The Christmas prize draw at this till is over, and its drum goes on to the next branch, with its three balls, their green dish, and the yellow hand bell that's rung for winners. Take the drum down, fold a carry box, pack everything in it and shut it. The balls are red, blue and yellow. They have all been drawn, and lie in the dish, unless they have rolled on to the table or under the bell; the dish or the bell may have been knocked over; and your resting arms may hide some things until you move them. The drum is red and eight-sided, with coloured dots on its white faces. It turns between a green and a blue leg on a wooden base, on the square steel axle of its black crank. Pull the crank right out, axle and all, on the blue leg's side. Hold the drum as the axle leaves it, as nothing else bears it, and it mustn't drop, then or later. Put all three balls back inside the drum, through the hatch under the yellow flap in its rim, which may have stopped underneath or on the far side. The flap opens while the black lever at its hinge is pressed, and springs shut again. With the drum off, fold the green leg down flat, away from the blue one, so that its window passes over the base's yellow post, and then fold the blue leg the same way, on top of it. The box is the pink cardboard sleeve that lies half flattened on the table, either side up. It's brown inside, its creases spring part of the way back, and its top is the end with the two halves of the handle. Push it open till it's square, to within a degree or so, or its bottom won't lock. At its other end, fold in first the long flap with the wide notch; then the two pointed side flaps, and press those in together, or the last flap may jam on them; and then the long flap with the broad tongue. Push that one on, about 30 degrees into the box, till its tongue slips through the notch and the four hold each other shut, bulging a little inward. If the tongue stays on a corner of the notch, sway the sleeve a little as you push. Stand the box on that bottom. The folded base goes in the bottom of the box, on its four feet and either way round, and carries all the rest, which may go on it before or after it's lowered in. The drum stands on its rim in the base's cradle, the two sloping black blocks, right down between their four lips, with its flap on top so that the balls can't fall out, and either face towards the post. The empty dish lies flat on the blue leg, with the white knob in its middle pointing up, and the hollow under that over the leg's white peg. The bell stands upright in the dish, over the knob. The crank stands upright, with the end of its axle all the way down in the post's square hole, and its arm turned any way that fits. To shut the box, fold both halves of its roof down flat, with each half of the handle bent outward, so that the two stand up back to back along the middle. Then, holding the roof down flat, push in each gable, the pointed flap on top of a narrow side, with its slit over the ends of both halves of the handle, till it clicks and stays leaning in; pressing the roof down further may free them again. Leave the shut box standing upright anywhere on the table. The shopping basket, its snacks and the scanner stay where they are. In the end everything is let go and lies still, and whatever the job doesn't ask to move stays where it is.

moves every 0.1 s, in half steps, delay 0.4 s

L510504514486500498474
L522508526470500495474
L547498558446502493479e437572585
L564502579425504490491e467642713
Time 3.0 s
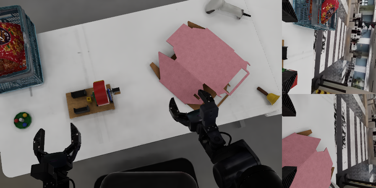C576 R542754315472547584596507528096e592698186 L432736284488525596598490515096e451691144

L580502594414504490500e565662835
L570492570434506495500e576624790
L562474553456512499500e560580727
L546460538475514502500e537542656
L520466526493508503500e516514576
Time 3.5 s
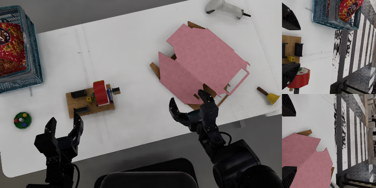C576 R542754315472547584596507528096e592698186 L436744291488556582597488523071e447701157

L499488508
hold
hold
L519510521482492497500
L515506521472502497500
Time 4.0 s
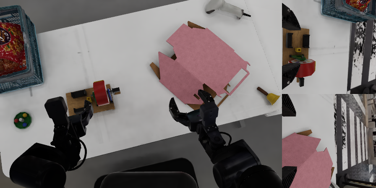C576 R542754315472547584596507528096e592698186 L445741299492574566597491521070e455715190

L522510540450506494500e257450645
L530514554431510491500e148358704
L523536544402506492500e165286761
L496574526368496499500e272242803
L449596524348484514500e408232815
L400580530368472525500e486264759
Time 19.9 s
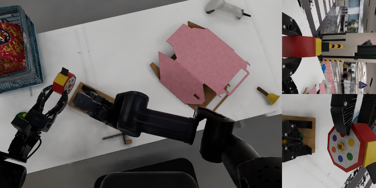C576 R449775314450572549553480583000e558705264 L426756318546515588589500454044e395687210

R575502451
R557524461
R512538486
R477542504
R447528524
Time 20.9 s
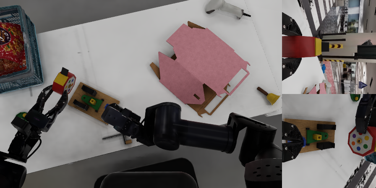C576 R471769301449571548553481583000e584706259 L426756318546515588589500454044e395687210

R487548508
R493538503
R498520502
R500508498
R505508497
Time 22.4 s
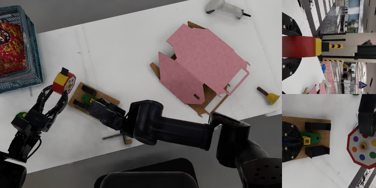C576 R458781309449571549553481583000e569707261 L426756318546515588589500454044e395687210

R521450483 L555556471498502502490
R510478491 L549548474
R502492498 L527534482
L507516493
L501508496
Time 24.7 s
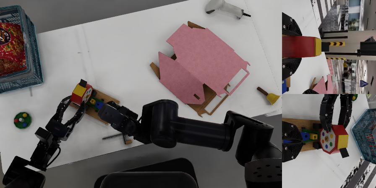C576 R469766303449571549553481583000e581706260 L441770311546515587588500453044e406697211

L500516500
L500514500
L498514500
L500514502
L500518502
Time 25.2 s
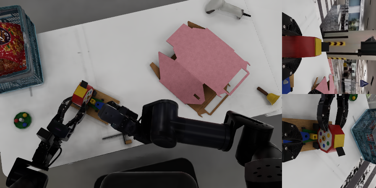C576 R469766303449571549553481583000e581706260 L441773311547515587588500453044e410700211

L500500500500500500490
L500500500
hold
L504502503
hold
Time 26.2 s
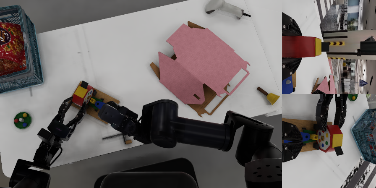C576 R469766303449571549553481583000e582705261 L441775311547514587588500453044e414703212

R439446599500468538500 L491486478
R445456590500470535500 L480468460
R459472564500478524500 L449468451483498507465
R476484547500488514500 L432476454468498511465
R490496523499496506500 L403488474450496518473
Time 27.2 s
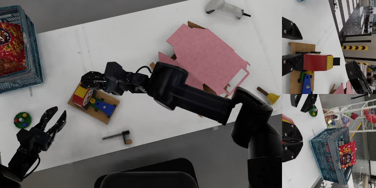C576 R449751325412542520523502597000e577698274 L421772301540541582590499457031e389679203

L422498507461494518500
L446508497466496513500e496488513
L419500509459494518500e502498537
L441508499466496513500
L412502508458494520500
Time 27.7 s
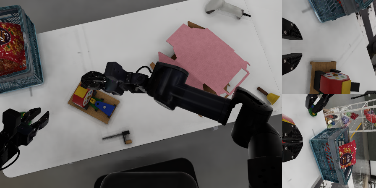C576 R449751325412542520523502597000e577698274 L404776298528574561592497462029e382664203

L416514494456494519500
L433500511469494515500
L465502500485496506500
L489500504
hold
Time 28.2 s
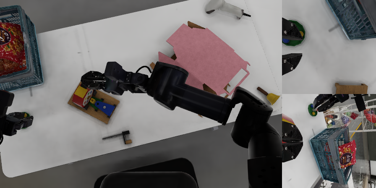C576 R449751325412542520523502597000e577697274 L385780295513595529594498466029e383663213

hold
L504500499
L504500499
hold
hold
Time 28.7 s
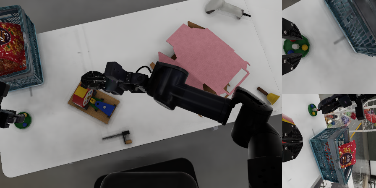C576 R448751325412542520523502597000e577697274 L379780296507598520595499469029e386664221

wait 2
R500514502500500500504 L501522506
R500528502 L504542511
R502538498 L505550507
R503542494 L499544506
R501540494 L497536506
R501540494 L499532504
R501536494 L498518502500500502494
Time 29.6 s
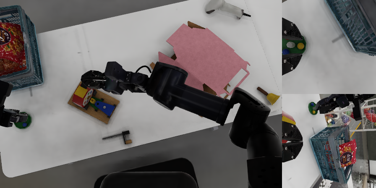C576 R448753327412542521523501597000e576698273 L380785298509597521595498469029e388667224

R503534496 L498506500498500502494
R503520496 L500504498498500502489
R503512494 L500504498500500502489
R501504494 L498504498500502502489
R501504494 L499504496500502502489
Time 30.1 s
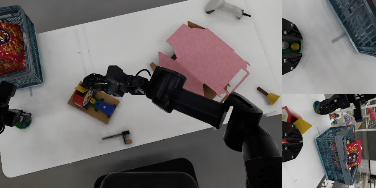C576 R448761326412542520523501597000e572700272 L380791299509597521595498469027e391671227

R501504494 L499504496500500502491
R501504494 L501504496500500500492
R501502496 L501504496498500500495
R501502496 L501504496498500500495
R501502496 L503504496498500500504
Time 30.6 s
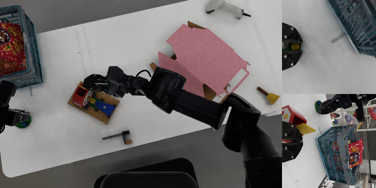C576 R448763326412542520523501597000e571700271 L380791300508598521595499469016e391671228

L503504496
L501504496
L501504496
L501480494
L499458492
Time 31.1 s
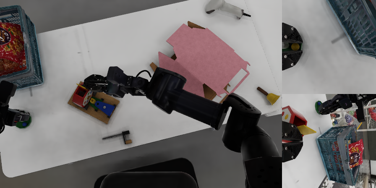C576 R449763326412542520523501597000e571701271 L380791299508598521595498469016e391671227

L526434504504504501500
L558426516506506499500
L607428528509510495500
L632430536511512496500
L638434535511514494500
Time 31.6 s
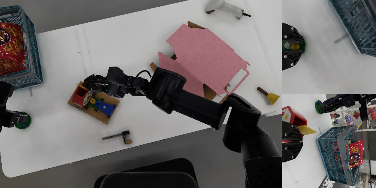C576 R449763326412542520523501597000e571701271 L380786297508598519595499470016e389668225

L630436534511512496500
L621438530511510496500e509514508
L628438533511512496500e514522514
L627440529511510496500
L625442529511512496500
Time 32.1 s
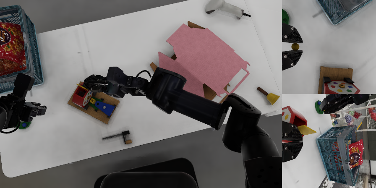C576 R449763326412542520523501597000e571701271 L406770303512596526593498463016e386663222

L586458520507508497500
L555472513505506497500
L519484509
L509492506
L503496505
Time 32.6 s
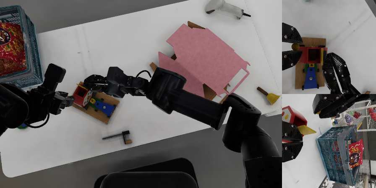C576 R449763326412542520523501597000e571701271 L436756310518593532589499455016e389667227

L502496502
L502496502
L502496502
hold
hold
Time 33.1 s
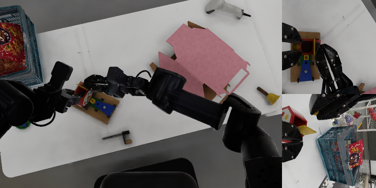C576 R449763326412542520523501597000e571701271 L441754311519592533589498454016e390667229

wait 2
L503510507
L506520513
L506532515
L506538515
L506536511
L505530509
L499518504498498502514
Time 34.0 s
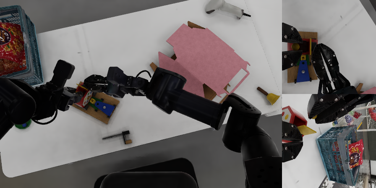C576 R449763326412542520523501597000e571701271 L442755313519592534588499453016e391668230

L498510500498498500513
L496504497500500500510
L496504499
L496504497
L499504496
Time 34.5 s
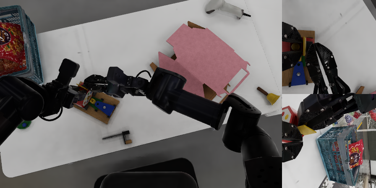C576 R449763326412542520523501597000e571701271 L444761316519592533589499453021e394671233

L498504498
hold
hold
hold
hold
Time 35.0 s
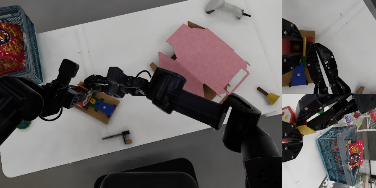C576 R449763326412542520523501597000e571701271 L443761316519592533589499453028e394671233

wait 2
L492478487
L486456473
L471440465498494500500
L462436461498490500500
L413490459488468500500
L381544460478448500500
L365572458473442502500
L371566461476444500500
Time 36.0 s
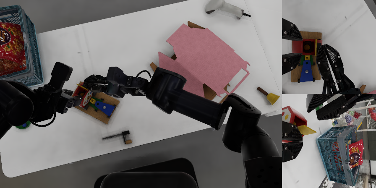C576 R449763326412542520523501597000e571701271 L439754309518593532590498457028e390668228

L373564461478444500500e506524489
L371564461477442502500e511528498
L377566458476442500500
L377564460476444500500
L406546470482460499500
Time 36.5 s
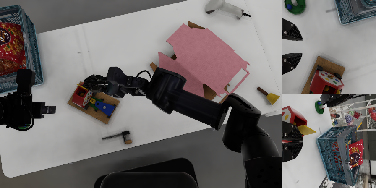C576 R449763326412542520523501597000e571701271 L414763299508597521600493494028e387666221

L442526482490474500500
L474508496496488501500
L494502501
L503498507
L503498505
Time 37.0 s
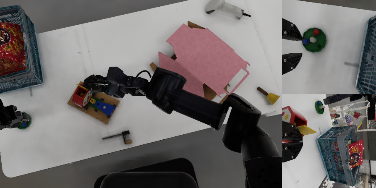C576 R449763326412542520523501597000e571701271 L383779289501600502591498542028e391672225

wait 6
L500522500
L498544500
L499550496
L497544493
L497538493
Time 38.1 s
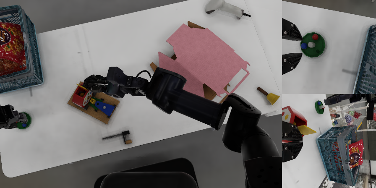C576 R449763326412542520523501597000e571701271 L381780289501600501589498545028e392673227

L497534495
L497520495498500500494
L496506497500500500494
L496504497500500502489
L495504495500500502489
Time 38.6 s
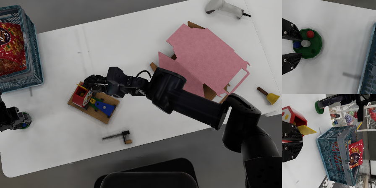C576 R449763326412542520523501597000e571701271 L382789289501600502589498545028e396676231

L495504493500500502489
L495504493500500502490
L493506491498498502491
L493506491498498502495
L493504491498500502495
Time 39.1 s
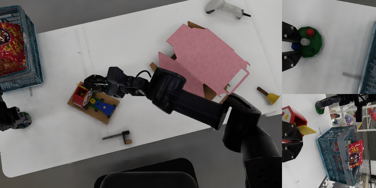C576 R449763326412542520523501597000e571701271 L382791290502600502589497545017e397677233

L493504491498500502494
L493506491498500502504
L493506491
L493504491
L493504491
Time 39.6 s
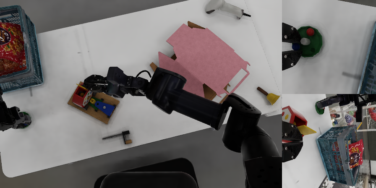C576 R449763326412542520523501597000e571701271 L382791290503600502589497545016e397677233

L493506491
L493506491
L493504491
L493482491
L493460491
L523440508506512501500
L553432521512524500500
L597434536518542499500
L624438547522554500500
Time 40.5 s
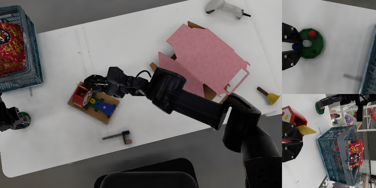C576 R449763326412542520523501597000e571701271 L381789288502600500589498546016e396676231

L636442549525556498500
L625444543523552498500
L617444539522550500500e504506501
L620442544522552500500e509510510
L629442543523554498500
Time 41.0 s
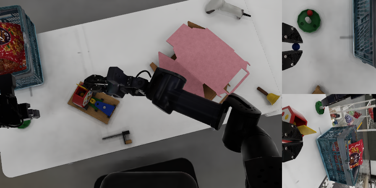C576 R449763326412542520523501597000e571701271 L400773296503599513599495516016e389671223

L629440543522554500500
L597460536518540499500
L566484527512526500500
L531512521504512501500
L527524521
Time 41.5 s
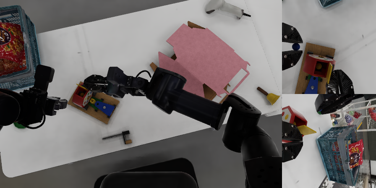C576 R449763326412542520523501597000e571701271 L429759307513595529595496469016e390672225

L511530520
L508530515
L503518509500500500514
L500508500500500500513
L500502500502500500509
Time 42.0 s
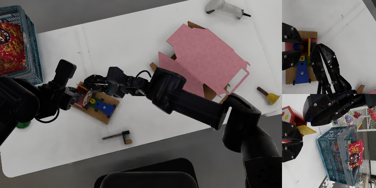C576 R449763326412542520523501597000e571701271 L443758314519593533589498454016e394673231

hold
hold
hold
hold
hold
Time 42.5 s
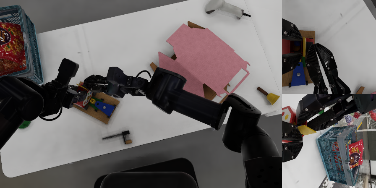C576 R449763326412542520523501597000e571701271 L443761316519592533589499454027e395675232

hold
hold
hold
hold
hold
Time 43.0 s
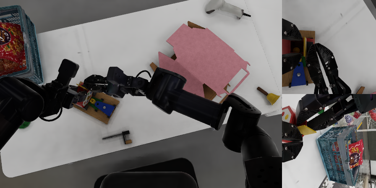C576 R449763326412542520523501597000e571701271 L443761316519592534589499454027e395675232

hold
hold
hold
hold
hold
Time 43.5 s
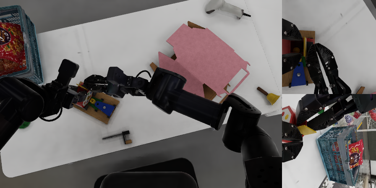C576 R449763326412542520523501597000e571701271 L443761316519592534589499454027e395675232

hold
hold
hold
hold
L494480489
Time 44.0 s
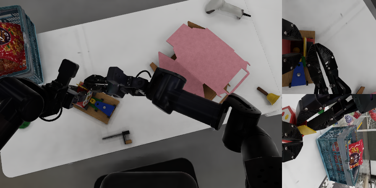C576 R449763326412542520523501597000e571701271 L443761316519592534589499454027e395674231

L488462476
L475442466500502502500
L470434461498506502500
L426478468495524507500
L391528472492540513500
L374556463487544518500
L380556464485544518500
L376558465485542518500
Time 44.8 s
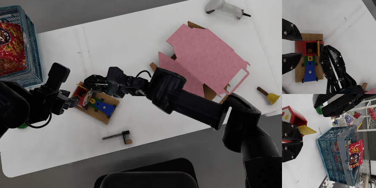C576 R449763326412542520523501597000e571701271 L436752308519593531586499450027e389668226

L372560467485542518500
L370560466485540518500
L372556467487540516500e503516496
L373554469487538516500e508524503
L380556468487536516500
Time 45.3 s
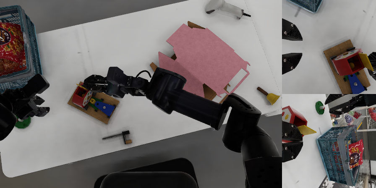C576 R449763326412542520523501597000e571701271 L406764302514598515559504419027e385661221

L412540480492526511500
L440524484493514507500
L473510493497506504500
L492504499
hold
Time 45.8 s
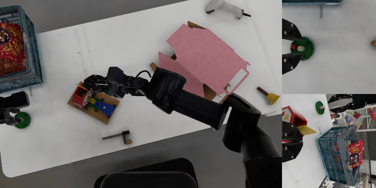C576 R449763326412542520523501597000e571701271 L377777295503600502525501403027e386664222

hold
hold
L498522502
L497544504
L498550500
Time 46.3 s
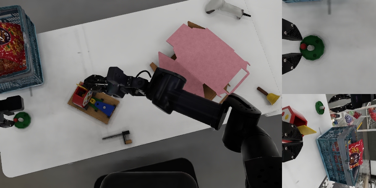C576 R449763326412542520523501597000e571701271 L372779294501600500520500402027e387666224

L494544499
L494536499
L496530497
L496516497498498500494
L498506500498498500494
L500504500500498500494
